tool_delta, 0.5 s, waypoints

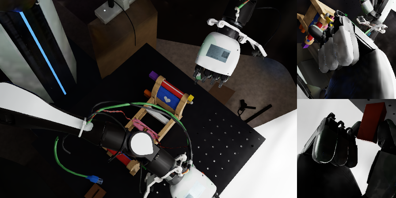R 135 856 137, 59 69 41, -58 1 82, 27, tips 38 98 70, 40 45 75, 24 75 5, 40 72 -8, 55 70 -19. L 152 743 421, -33 92 23, -38 10 -92, 33, tips 17 -102 82, 18 -43 83, 14 -73 18, 31 -73 7, 48 -74 -3. Camera 913, 0 91 41, 100 0 0

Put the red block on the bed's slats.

R484585457495562484473t500500500m499500499l500500500 L500500500500500500505t500500500i500500500m500500500r500500500
